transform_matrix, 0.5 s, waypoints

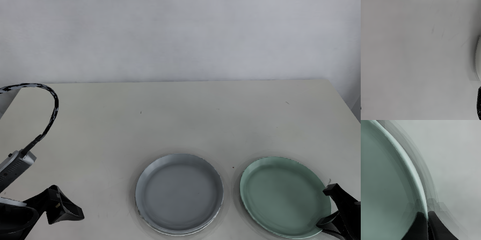R 222 -260 22, 36 32 -88, -66 -58 -48, 4. L 181 212 81, 25 -41 -88, 45 -75 48, 93. Camera 17 -1 509, 70 2 -71, 2 -100 -1
right matrix: 0.662 -0.659 0.358 0.222 -0.750 -0.578 0.322 -0.260 -0.005 -0.481 -0.877 0.022; gripper: 0.004
left matrix: 0.854 0.455 0.253 0.181 0.520 -0.751 -0.407 0.212 0.005 0.479 -0.878 0.081; gripper: 0.093

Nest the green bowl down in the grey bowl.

right matrix: 0.657 -0.662 0.360 0.222 -0.754 -0.576 0.317 -0.258 -0.003 -0.480 -0.877 0.044; gripper: 0.000
left matrix: 0.854 0.454 0.253 0.181 0.520 -0.752 -0.406 0.212 0.006 0.479 -0.878 0.081; gripper: 0.094
